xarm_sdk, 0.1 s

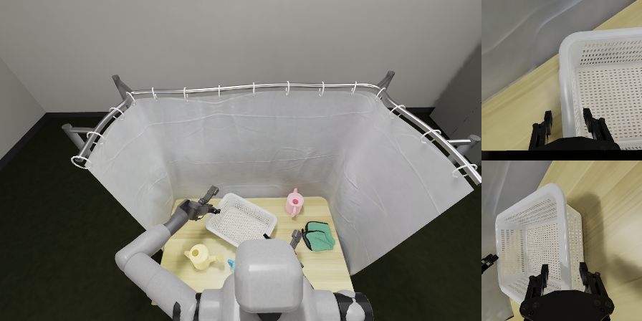R 360 -56 118, 72 29 -63, -37 -61 -70, 49. L 538 243 123, 50 -30 -81, -51 -86 0, 49. Camera -95 60 1265, 66 2 -75, 1 -100 -2
right.set_servo_cartesian([359.7, -55.8, 117.5, -131.7, -19.2, -51.4])
right.set_gripper_position(572)
left.set_servo_cartesian([538.3, 242.7, 123.2, 179.7, -35.6, -30.3])
left.set_gripper_position(577)

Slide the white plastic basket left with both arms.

right.set_servo_cartesian([373.1, -49.9, 101.1, -131.6, -19.1, -51.5])
right.set_gripper_position(416)
left.set_servo_cartesian([544.0, 238.0, 100.6, 179.9, -35.1, -30.9])
left.set_gripper_position(416)
